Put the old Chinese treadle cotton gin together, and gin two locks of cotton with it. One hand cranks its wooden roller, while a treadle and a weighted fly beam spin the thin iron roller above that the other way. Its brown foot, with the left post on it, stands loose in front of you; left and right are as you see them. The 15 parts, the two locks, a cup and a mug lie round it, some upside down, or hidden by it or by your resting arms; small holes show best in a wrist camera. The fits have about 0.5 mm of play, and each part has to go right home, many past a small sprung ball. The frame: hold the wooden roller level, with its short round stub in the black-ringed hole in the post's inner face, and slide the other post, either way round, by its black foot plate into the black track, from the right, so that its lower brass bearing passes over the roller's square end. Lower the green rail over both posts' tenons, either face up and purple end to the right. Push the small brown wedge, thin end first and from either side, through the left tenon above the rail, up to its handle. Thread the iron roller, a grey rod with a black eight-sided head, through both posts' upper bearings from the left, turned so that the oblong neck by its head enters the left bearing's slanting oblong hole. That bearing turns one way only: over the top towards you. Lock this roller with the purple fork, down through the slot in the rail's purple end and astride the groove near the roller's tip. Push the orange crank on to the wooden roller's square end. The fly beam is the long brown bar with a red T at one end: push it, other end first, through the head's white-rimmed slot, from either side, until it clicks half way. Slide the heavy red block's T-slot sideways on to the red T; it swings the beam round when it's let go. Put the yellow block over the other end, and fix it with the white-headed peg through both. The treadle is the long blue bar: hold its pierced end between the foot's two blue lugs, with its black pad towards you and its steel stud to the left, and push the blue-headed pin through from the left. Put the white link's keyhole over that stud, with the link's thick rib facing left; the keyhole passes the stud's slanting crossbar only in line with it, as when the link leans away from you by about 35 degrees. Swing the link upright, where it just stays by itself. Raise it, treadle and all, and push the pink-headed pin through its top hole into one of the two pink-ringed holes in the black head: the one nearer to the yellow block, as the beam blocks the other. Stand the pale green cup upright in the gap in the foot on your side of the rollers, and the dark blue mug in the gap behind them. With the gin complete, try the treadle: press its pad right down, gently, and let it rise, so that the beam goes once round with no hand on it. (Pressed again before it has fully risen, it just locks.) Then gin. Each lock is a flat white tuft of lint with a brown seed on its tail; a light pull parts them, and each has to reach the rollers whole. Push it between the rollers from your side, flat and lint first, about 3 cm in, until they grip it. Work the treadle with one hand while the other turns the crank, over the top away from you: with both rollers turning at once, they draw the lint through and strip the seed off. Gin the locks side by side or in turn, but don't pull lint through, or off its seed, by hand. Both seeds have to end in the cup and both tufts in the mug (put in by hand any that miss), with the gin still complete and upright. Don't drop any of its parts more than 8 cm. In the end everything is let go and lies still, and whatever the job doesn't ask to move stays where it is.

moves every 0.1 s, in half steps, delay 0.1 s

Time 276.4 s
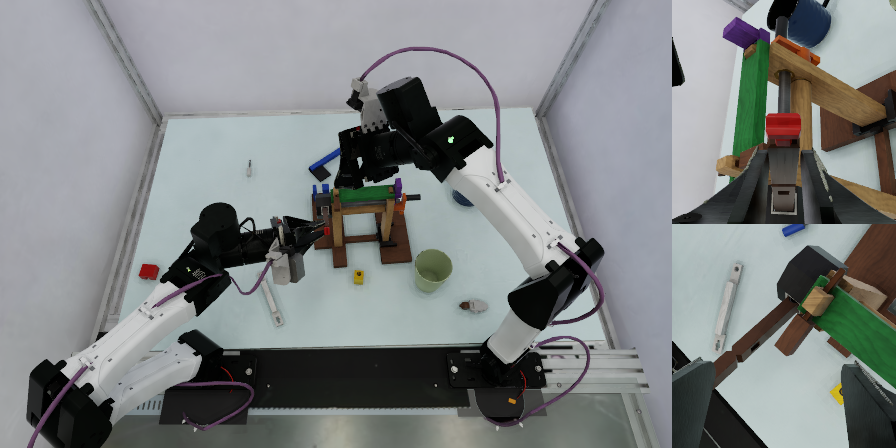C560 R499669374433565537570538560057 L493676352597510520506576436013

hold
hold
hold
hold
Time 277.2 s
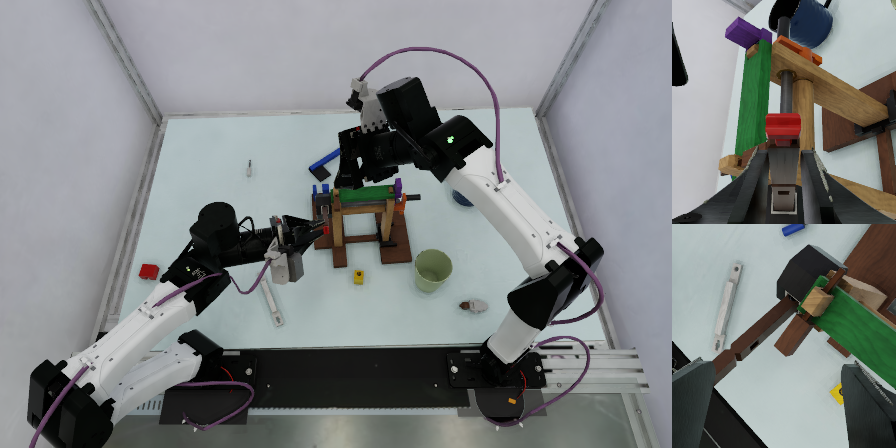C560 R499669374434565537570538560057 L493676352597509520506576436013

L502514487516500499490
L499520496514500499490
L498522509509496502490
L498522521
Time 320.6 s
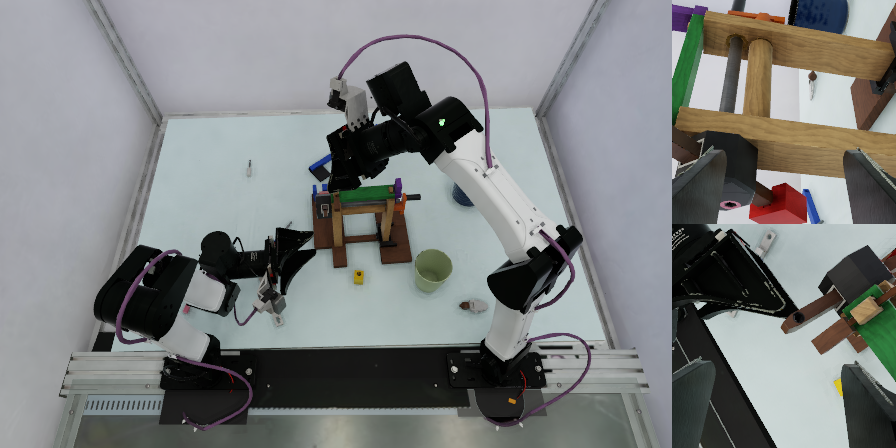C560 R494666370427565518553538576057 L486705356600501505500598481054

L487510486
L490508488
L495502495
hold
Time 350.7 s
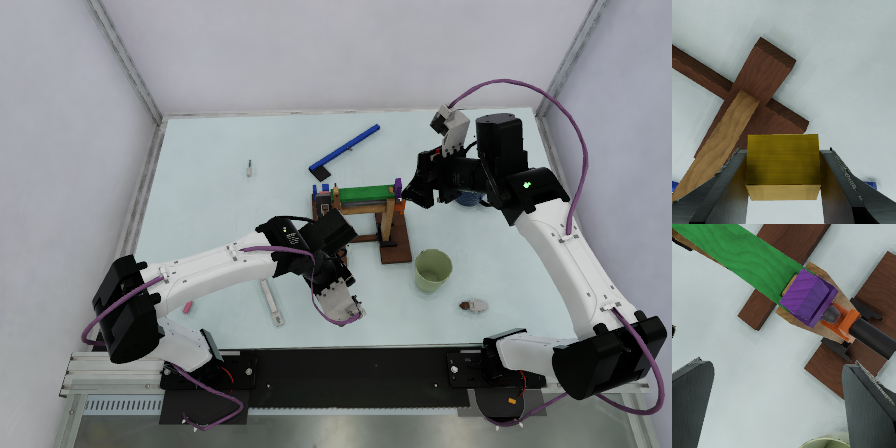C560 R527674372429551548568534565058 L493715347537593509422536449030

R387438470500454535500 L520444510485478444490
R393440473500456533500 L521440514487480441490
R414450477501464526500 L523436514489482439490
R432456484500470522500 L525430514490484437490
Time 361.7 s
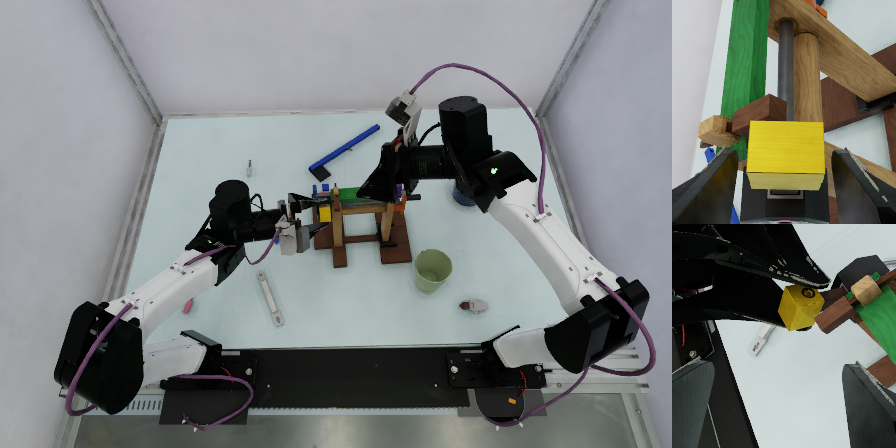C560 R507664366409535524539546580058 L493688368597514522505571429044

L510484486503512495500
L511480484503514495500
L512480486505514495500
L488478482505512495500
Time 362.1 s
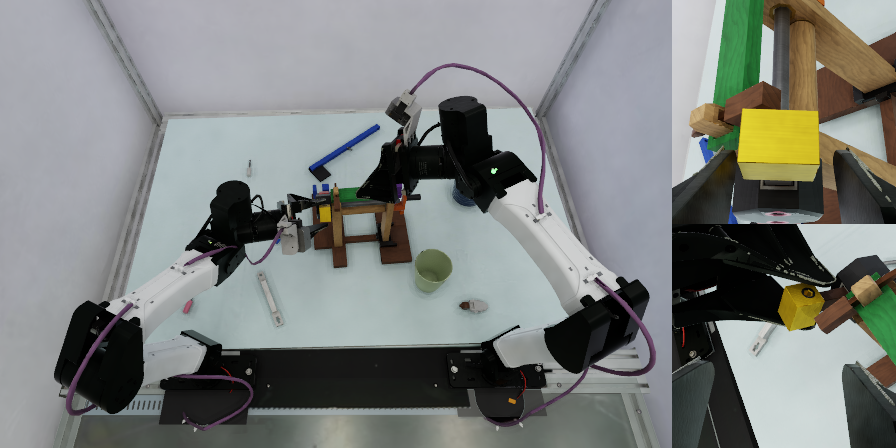C560 R507664366409535524539546580058 L494689367597514521505570429044

L464476482505510495500
L446476486504506497500
L439480481
L448492495488500502500
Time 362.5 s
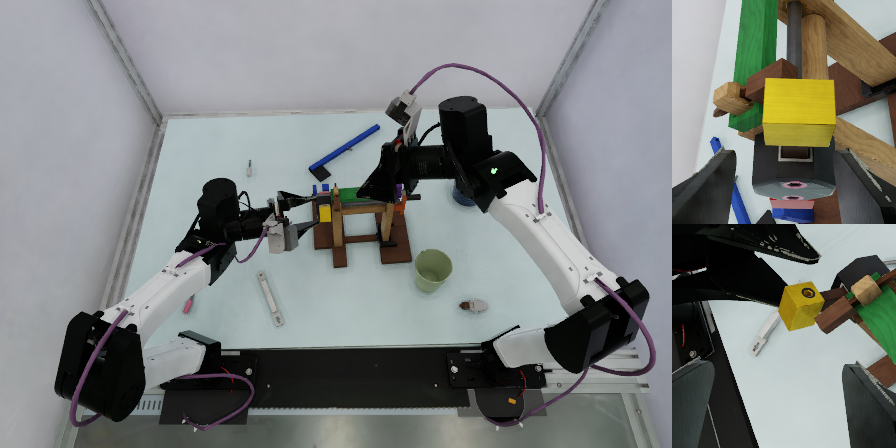C560 R507664366409535524539546580058 L487685368597512521506572431044

L452502517476492504500
L459504542467482506505
L462502560460476505505
L464508568456470506506
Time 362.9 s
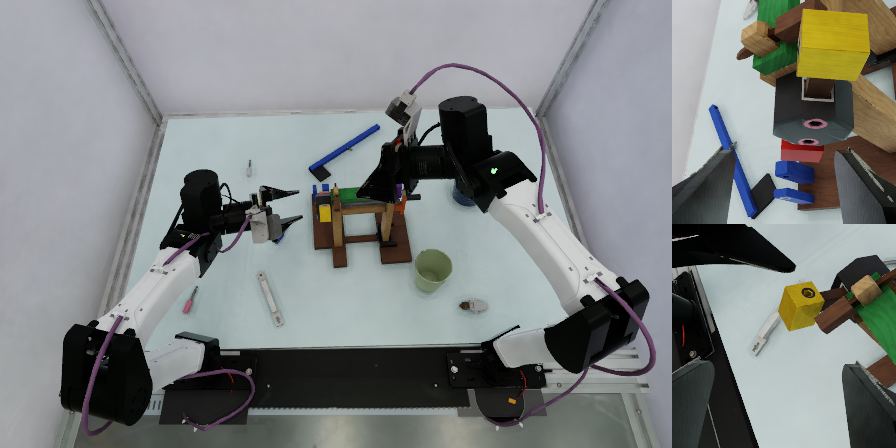C560 R507664366409535524539546580058 L479685373595516526509565424049

L461516572452464505500
L459520573450460505505
L457522573450458505500
L457522575452456505505
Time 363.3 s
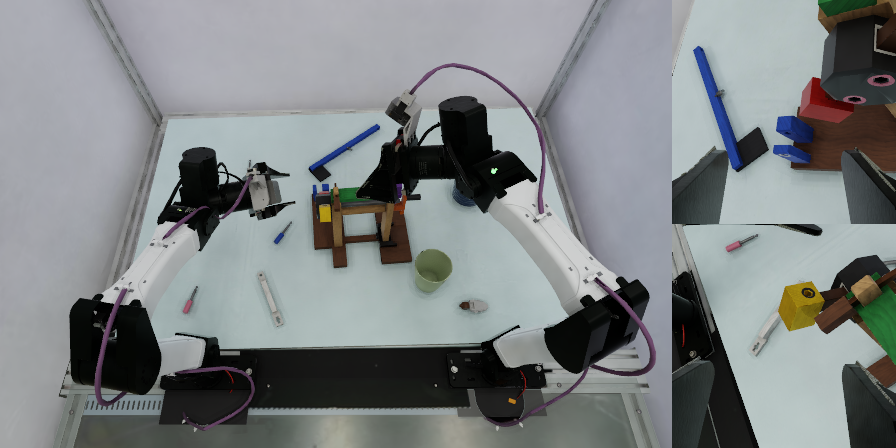C560 R507664366409535524539546580058 L474687386590525536521548415054

L457522575452454505500
L455526574454454504500
L454526572456452502500
L452528570456450502500
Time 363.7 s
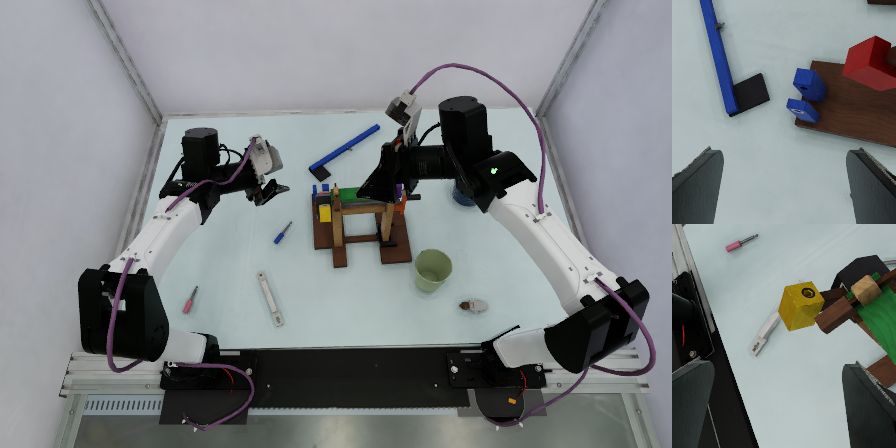C560 R507664366409535524539546580058 L468691398581536546536531412057

L452530568458450502500
L452530570460448503500
L450532568462448503500
L449534566462448503500
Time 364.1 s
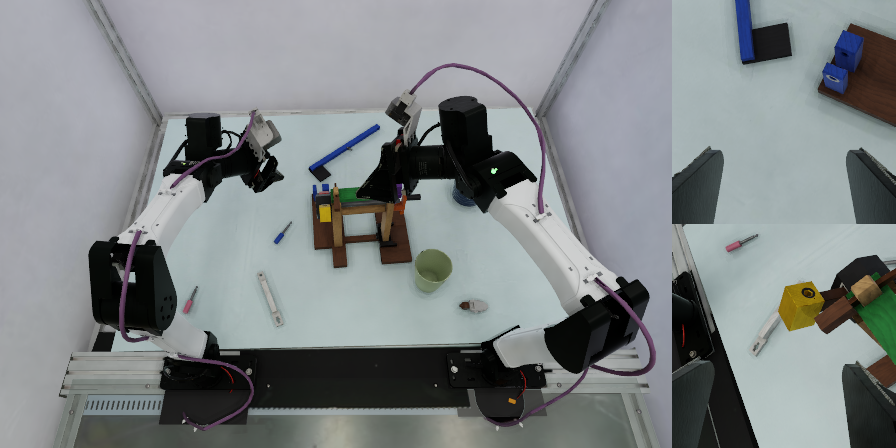C560 R507664366409535524539546580058 L462697409569547555554516418057

L447534565464446503500
L447534563466444502500
L446536561466444504500
L446538559468444504500
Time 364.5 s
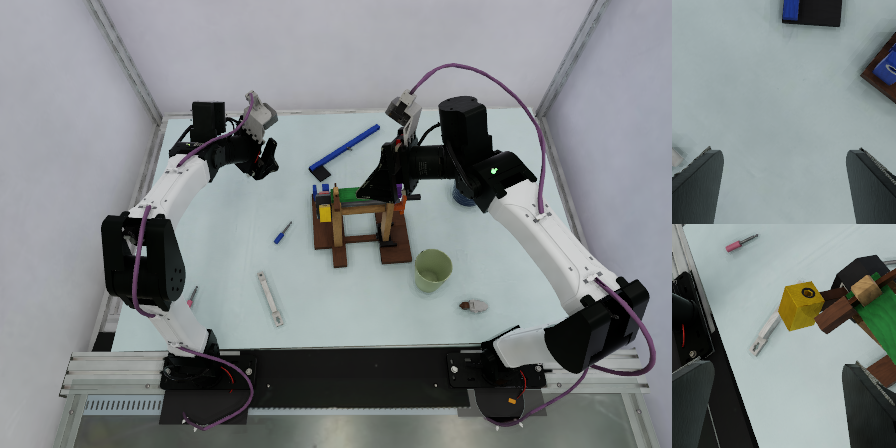C560 R507664366409535524539546580058 L456703418557557559570505428057

L446538559470442504500
L443542555472440505500
L443544553472440505500
L442544551475440507500
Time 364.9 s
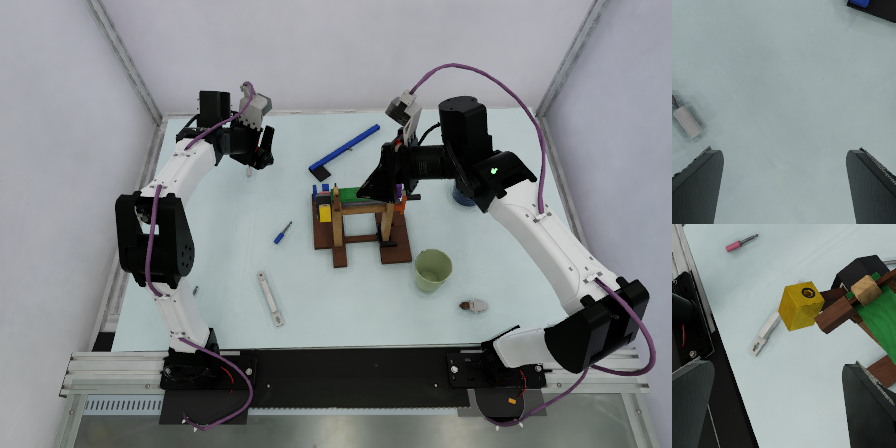C560 R507664366409535524539546580058 L448712428538569562586497450057

L442544551477438506500
L441546545479438508500
L441548544481436510500
L444542537485440509500
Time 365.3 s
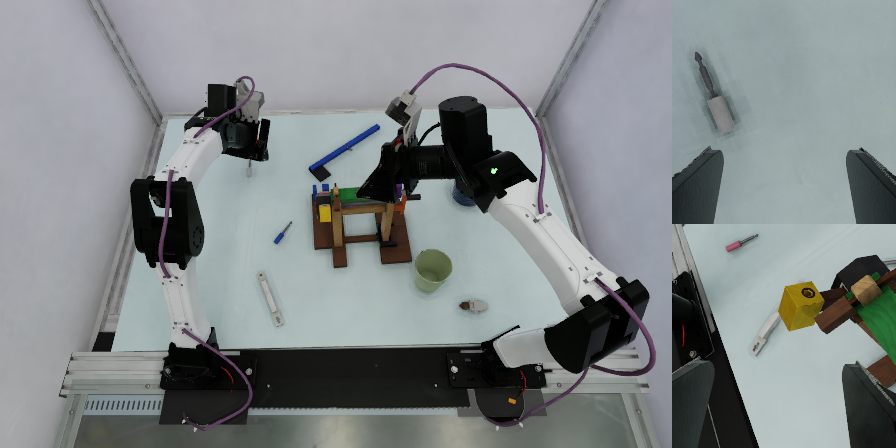C560 R507664366409535524539546580058 L441721436520577561596496474057

L447538532488446510500
L456524524491456508500
L463512519495464507500
L472500511499474506500
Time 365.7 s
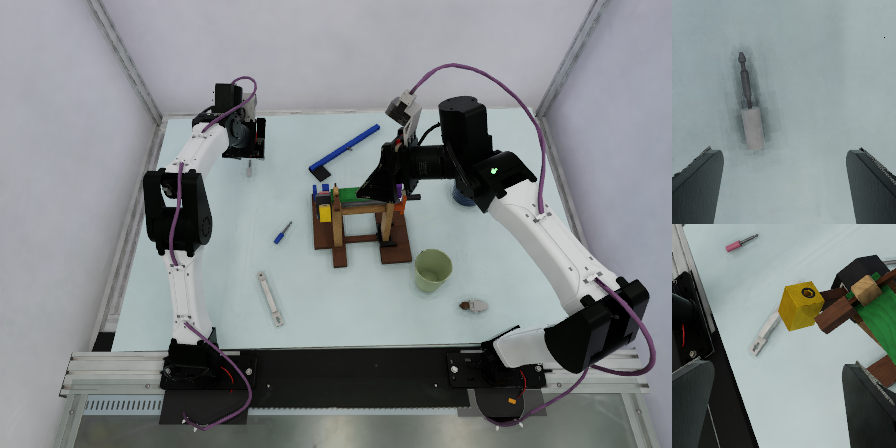C560 R507664366409535524539546580058 L435728439506581558600497493057

L479492508501482506500
L485488507503488504500
L487488508503490504500
L489490506503492504500
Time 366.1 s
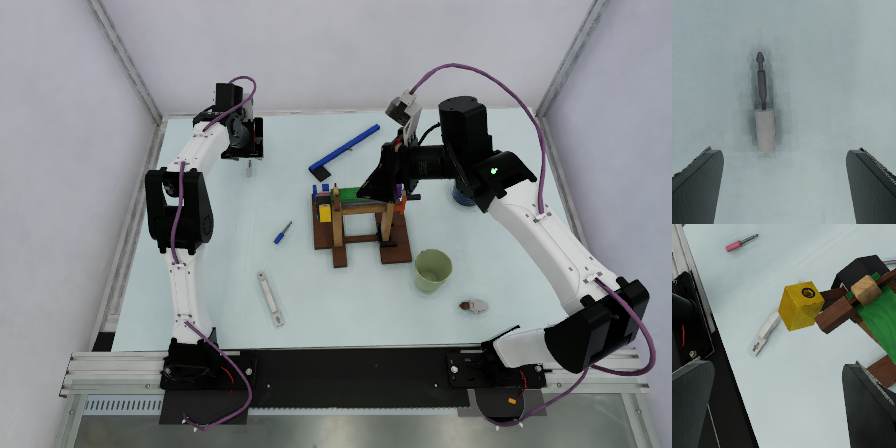C560 R507664366409535524539546580058 L434729439503582557600498498057

L487490508503492504500
L489492506503494504500
L493494505
L496500501
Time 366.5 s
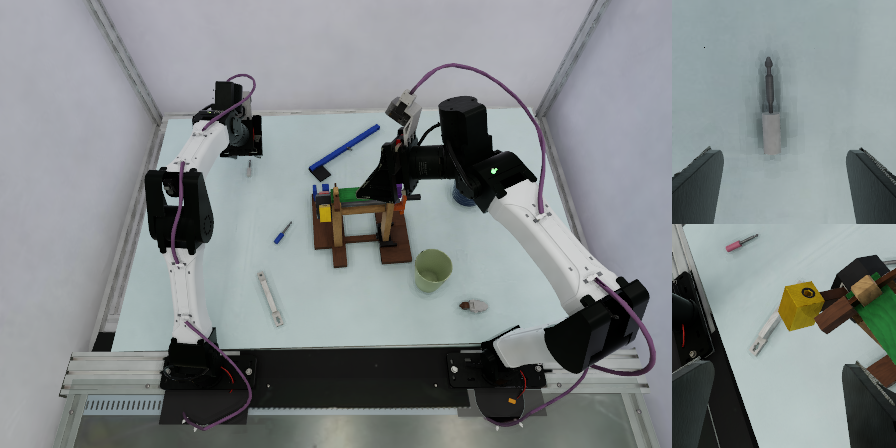C560 R507664366409535524539546580058 L432727440500581558600500500057

hold
hold
hold
hold
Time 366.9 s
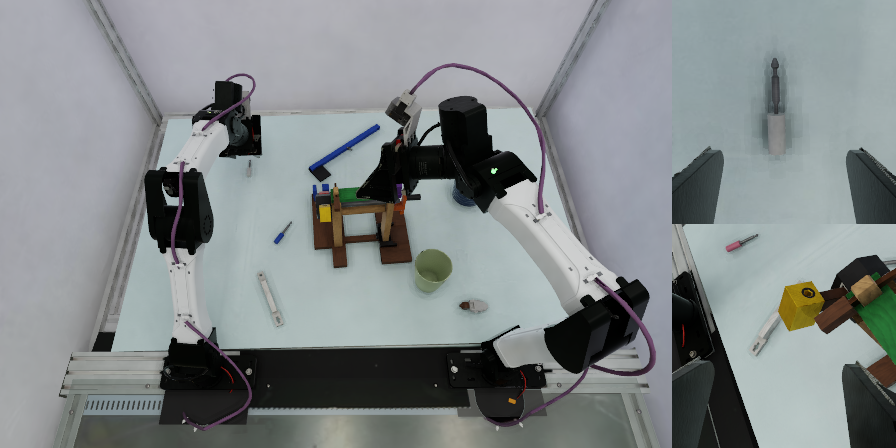C560 R507664366409535524539546580058 L432727440499581558600500501057

L498520490500498500484
L497536482500498500484
L494546477500496500488
L494538481502498500495
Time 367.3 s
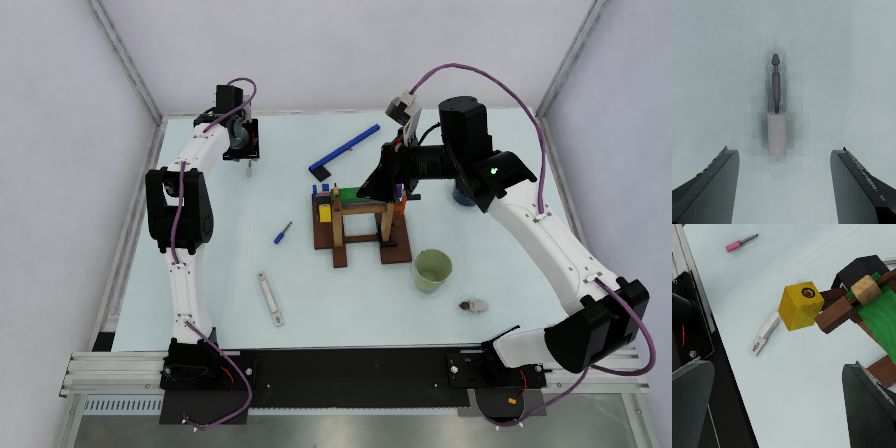C560 R507664366409535524539546580058 L432732438499583556600501502041

L495512497510498498495
L498496509514498499500
L498490509514498499500
L499488508512500500500
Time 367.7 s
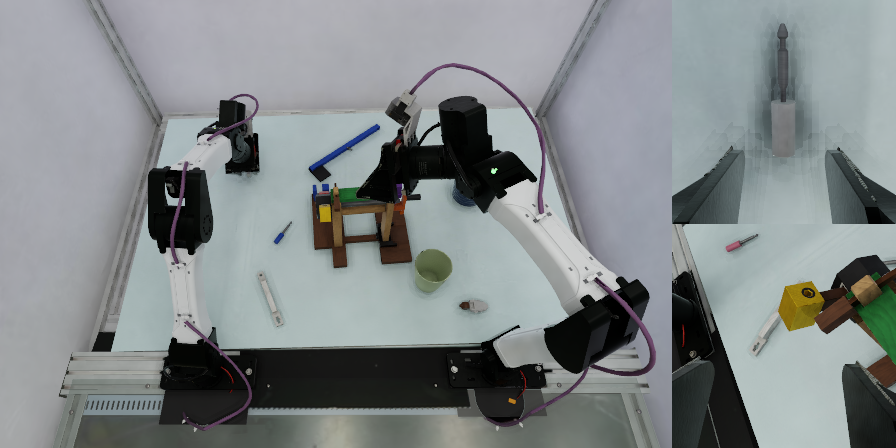C560 R507664366409535524539546580058 L431740435498584554600501503036

L501488508512500498500
L501490506510500498500
L501496504510500498500
L501494504508500499500
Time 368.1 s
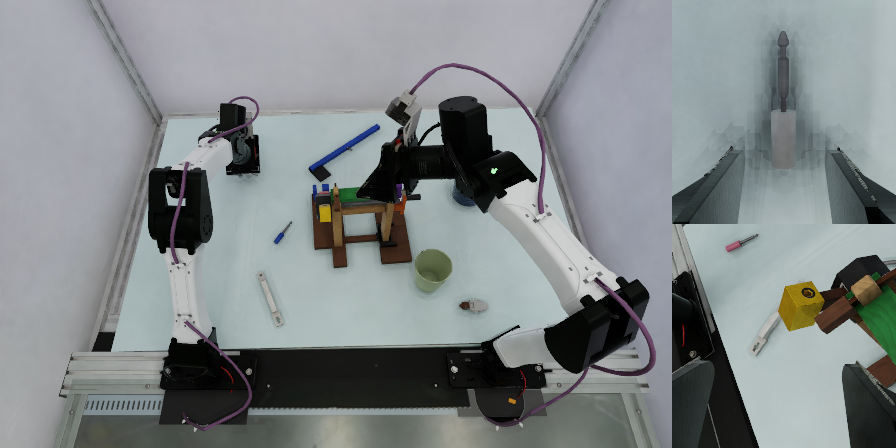C560 R507664366409535524539546580058 L431742436498583556600501503036

L500490502508500499500
L501486504506500499500
L500486502506500499500
L500486500
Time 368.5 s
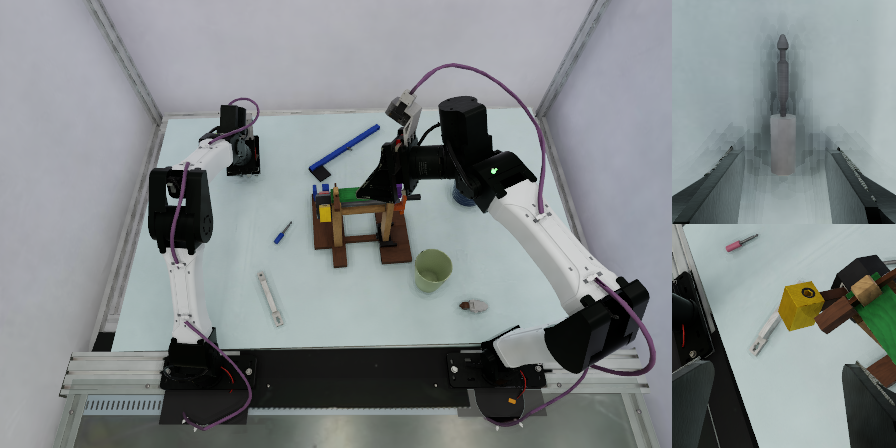C560 R507664366409535524539546580058 L431742436498582557600501503036

L500486502
L500486500
L500484502
L500486500
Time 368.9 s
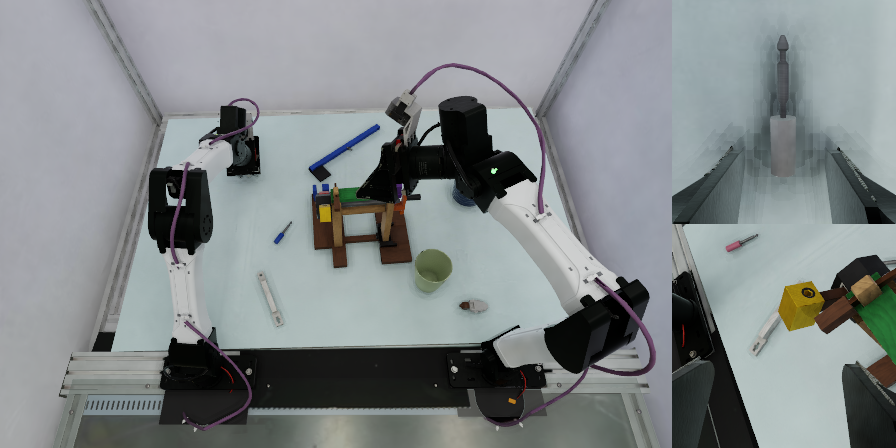C560 R507664366409535524539546580058 L431742436498582557600500503036

L500486502
L500486502
L503490504
L502496502
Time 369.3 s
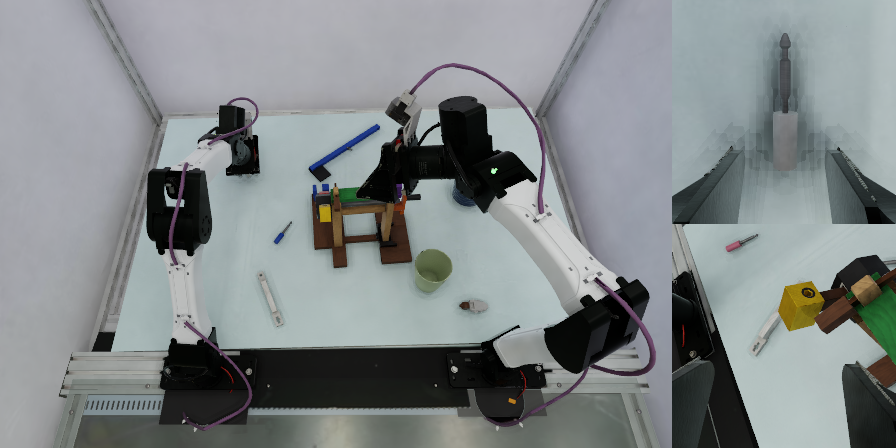C560 R507664366409535524539546580058 L431741436498581558600500503036

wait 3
L502508500
L502514502
L502514502500500500463
L502514500498500500463
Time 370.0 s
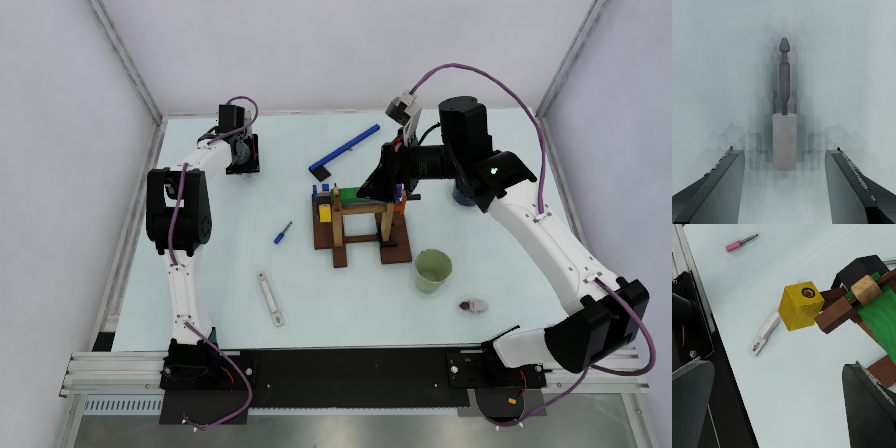C560 R507664366409535524539546580058 L431740437498581559600500503023

L501514496498500500477
L503514495498500500491
L503514495498500500491
L503514493496500501491
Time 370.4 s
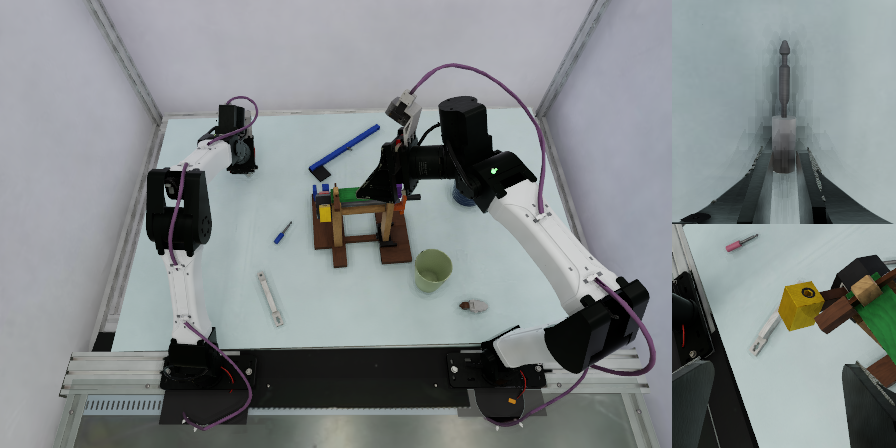C560 R507664366409535524539546580058 L431740437498580560600500503009

L503514493
L502514491
L501514492
L499514492
L499514492
L499514492
L499512492
L499512494
L499512494
L499512494
L497512494
L499512494
L499512494
L499512494
L499512494
L497510494
L499510494
L499510494
R513504502490508502500 L501484494
R523508506483516505500 L501456494
R534512506473524507500 L506414491500502502491
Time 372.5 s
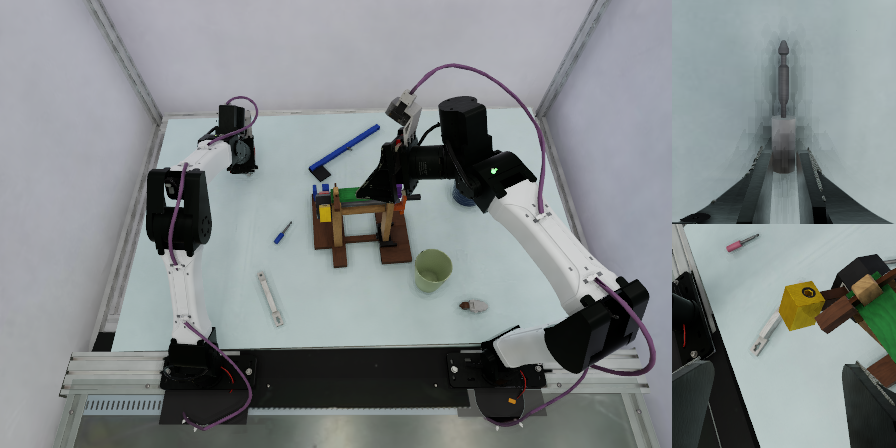C560 R507665366410536523539549577058 L431740436497581558600500504010

R545506510472530511500 L514372489507504503491
R549492511472534515500 L536352475523508506491
R547486512475536517500 L557334459540512509491
R545486510475536517500 L571342444557516510491
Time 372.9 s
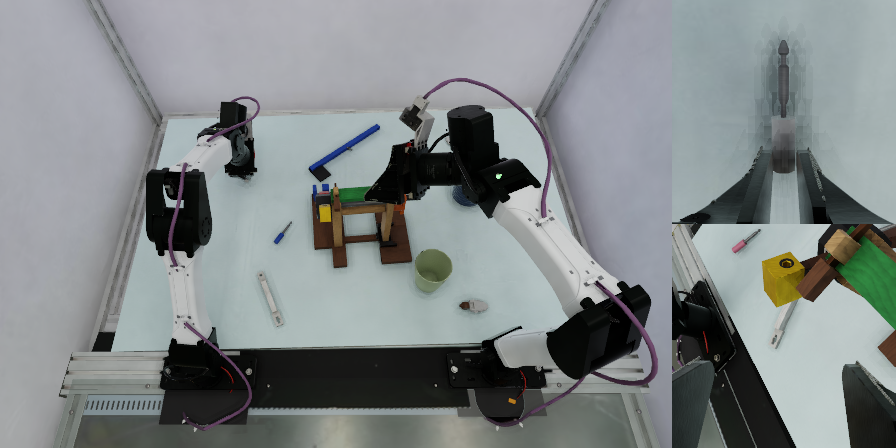C560 R513669367412538529547564561058 L432737427494586551600505502010

R543490512475536517500 L573360446569516508491
R543494512475536517500 L567392455574514505491
R545496514475536519500 L561416458576512504491
R539492513479532518500 L563420458579510500491
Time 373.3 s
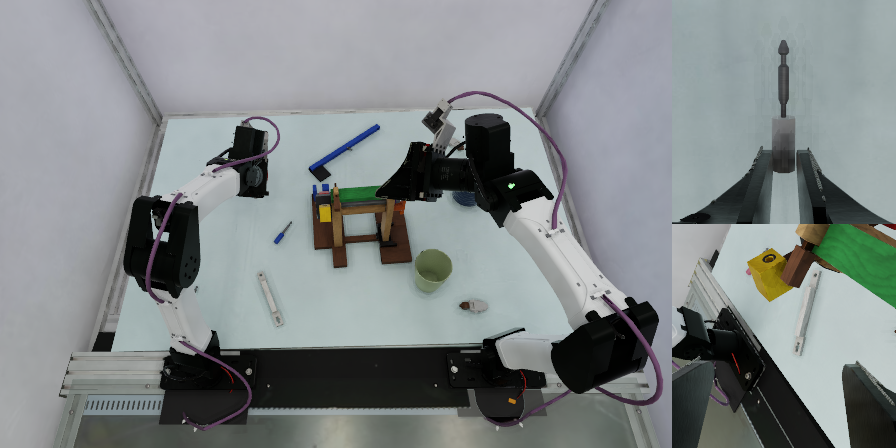C560 R518671368415538537551575541058 L442731407494578563599513494010

R535490512483530515500 L568412459582510495491
R523484512492520512500 L575396464585508488491
R516482509499514508500 L577388467586506482491
R512482508503510506500 L582388471583504474491
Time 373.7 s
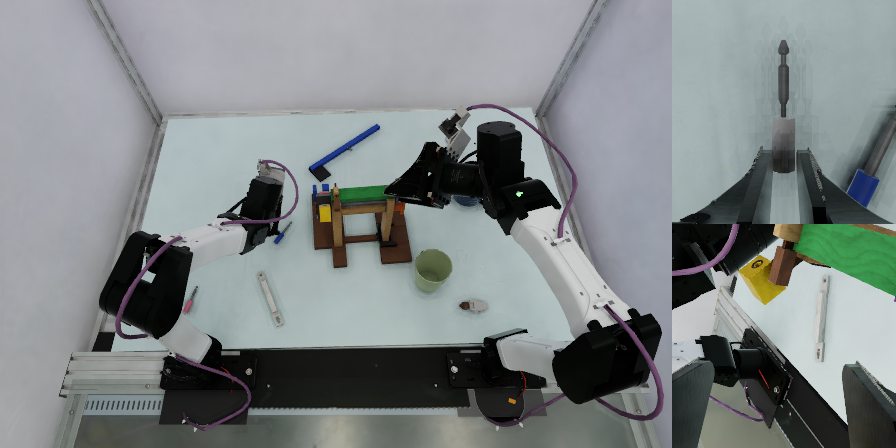C560 R521672368417537542551581529058 L450733392497566575597519487010

R510484508507508503500 L583392466577500467491
R509484506507506503500 L584394470570496461491
R509484506509506502500 L584396468563494458491
R509486506508504501500 L580398469556492453491
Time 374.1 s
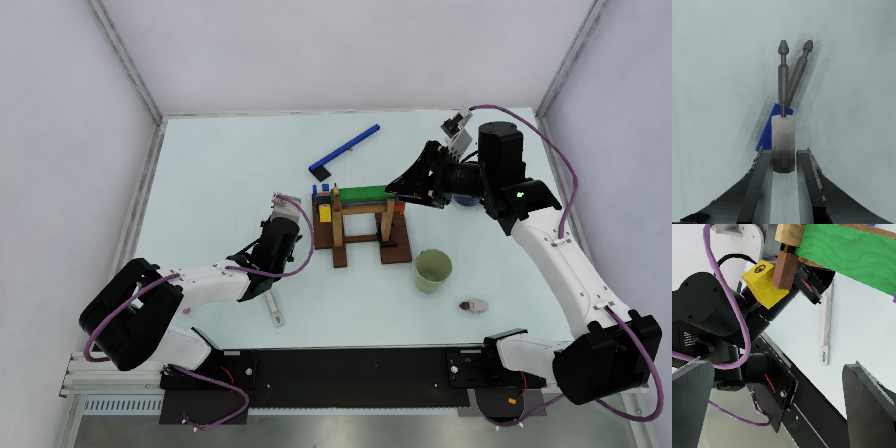C560 R522671369418536544550582527058 L462729379505546589597520484010

R507490505506502501500 L577404465550492452491
R503496504 L572408462546492451491
L569414457541492450491
L566418451537492446491
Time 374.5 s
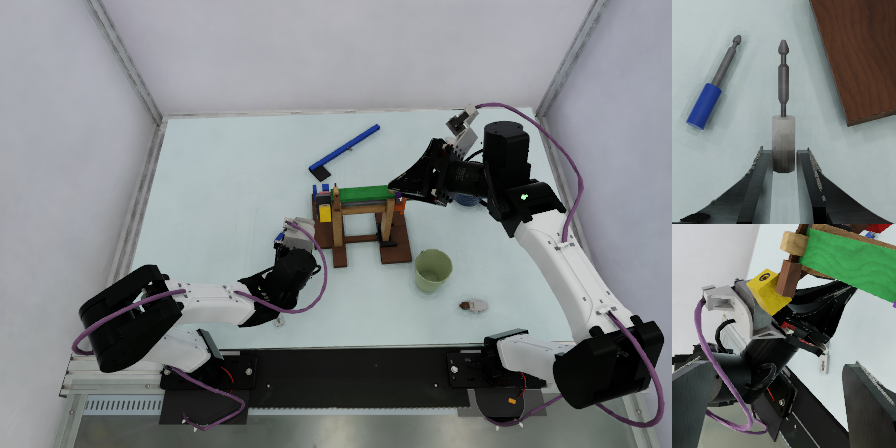C560 R523669369418534546550582529058 L473725369512531594598514483010

L563424446533492445491
L562426440530492444491
L559428434528492444491
L556408439526492440491
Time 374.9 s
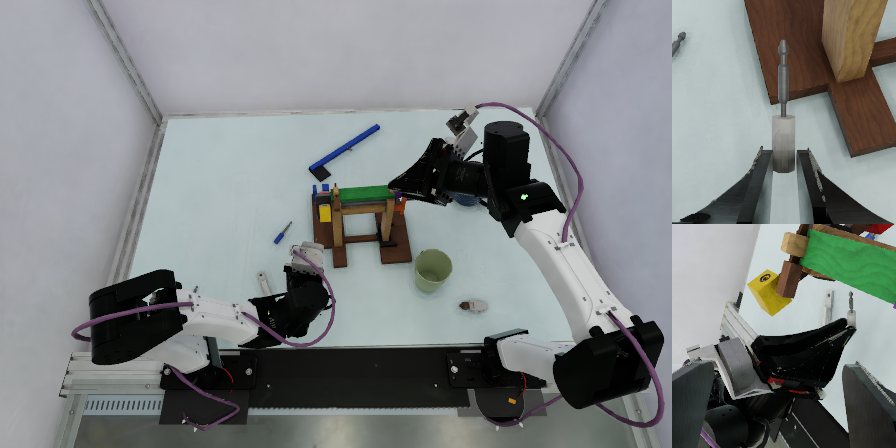C560 R523669369418534546550581529058 L483721357518519597598504481010

L553390445523494437491
L534376484518492442491
L521366516514492446491
L514374532512492453491
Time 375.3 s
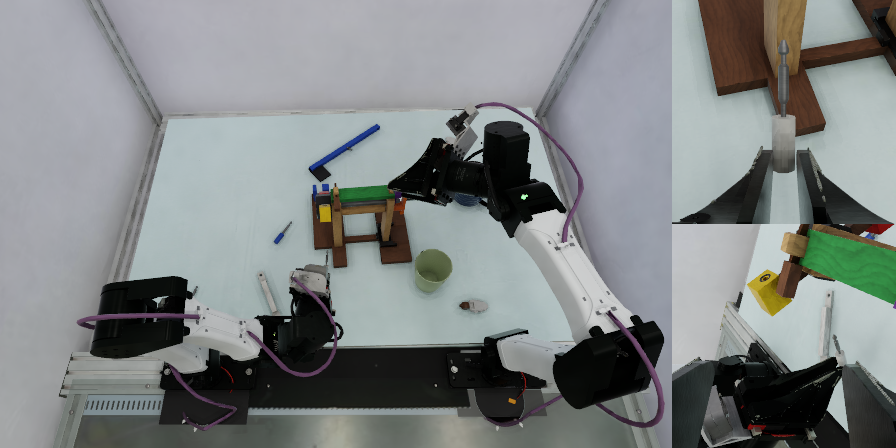C560 R523669369418534546550581529058 L487713351520509597598493480010

L511386535511494461491
L516416519509500470491
L518432511505504475491
L523436506505506473491
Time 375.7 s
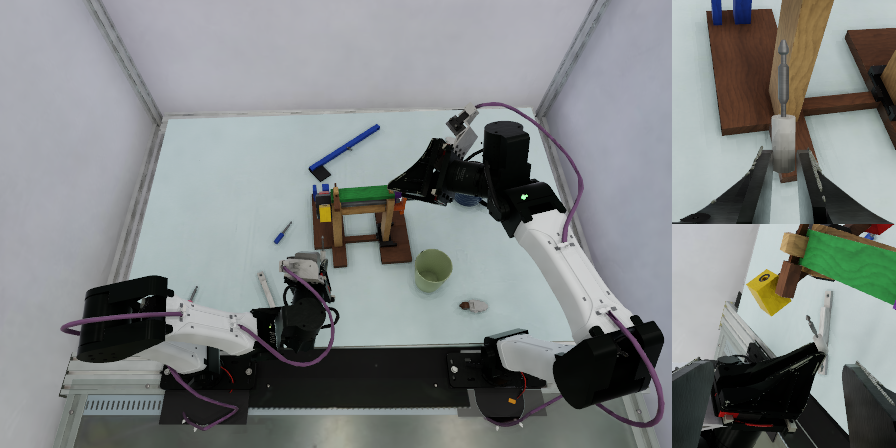C560 R523669369418534546550581529058 L486707354516505599598489485010

L523436504505506473491
L523440504505506475491
L523440504505506475491
L521444504505504475491
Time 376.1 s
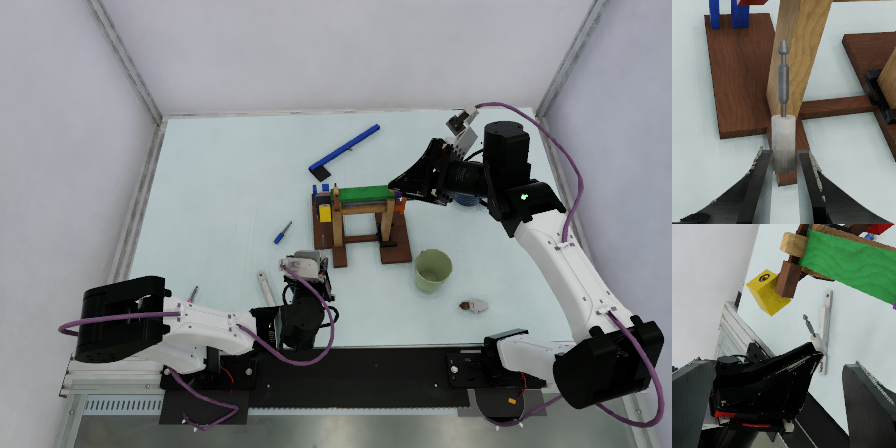C560 R523669369418534546550581529058 L487704355517504598597485483010

L515462503503504481491
L508482501502502489491
hold
hold
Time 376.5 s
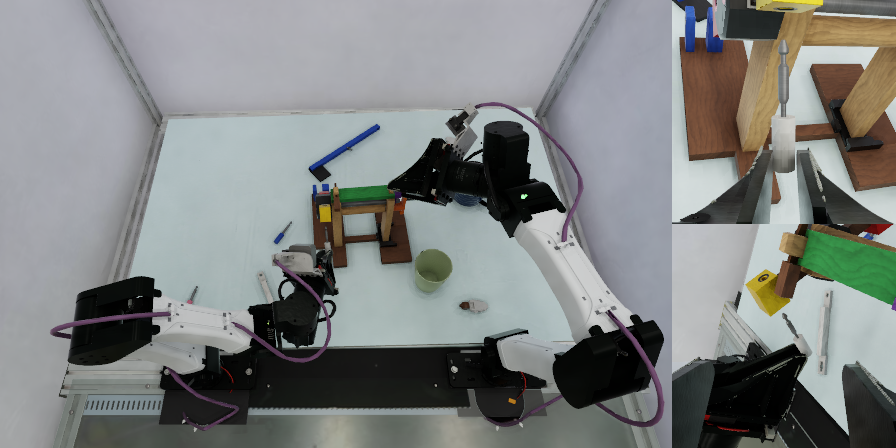C560 R523670369418534546550581529058 L488698355518500598596476482010

L500506500
L500510498
L500510498
L498510498
L498508498
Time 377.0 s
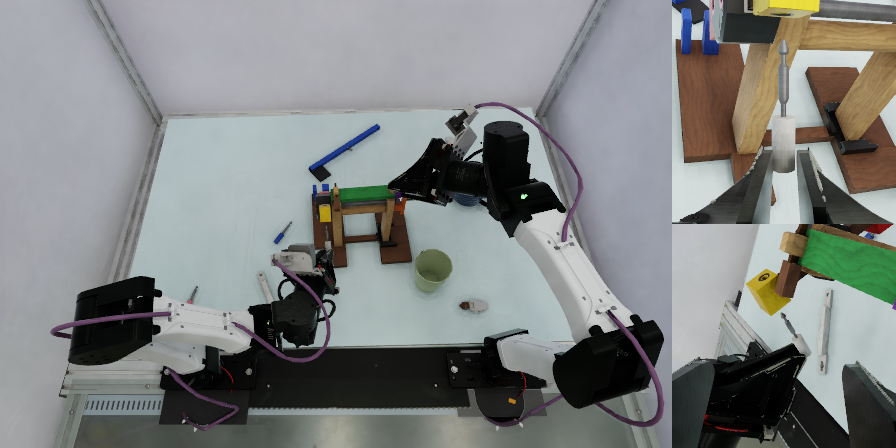C560 R523670369418534546550581529058 L489698355518500598595476482010

L498506498
L498506498
L498506498
L498502502
L497498507497500505491
L498494511
L499488514496502503491
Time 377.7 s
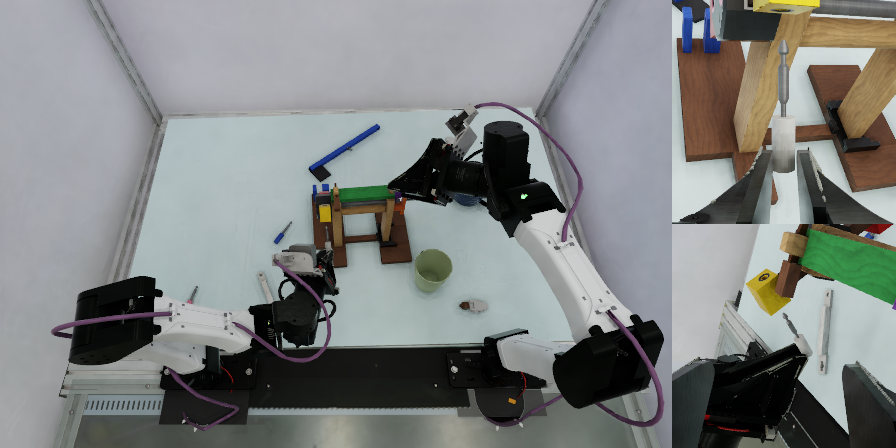C560 R523670369418534546550581529058 L488700355519502598596479482010

L500480512
L503478508499502494491
L505480503499502492491
L507484503499500494491
